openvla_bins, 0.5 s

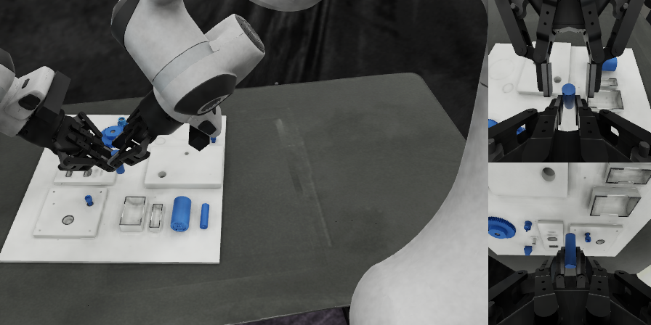R -224 -22 828, -71 50 49, 4 73 -69, 40. L -249 -6 843, 70 47 54, 4 73 -68, 15. Camera 707, 1 -68 -73

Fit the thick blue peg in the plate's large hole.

128 128 128 128 128 128 120 126 128 128 128 128 128 0
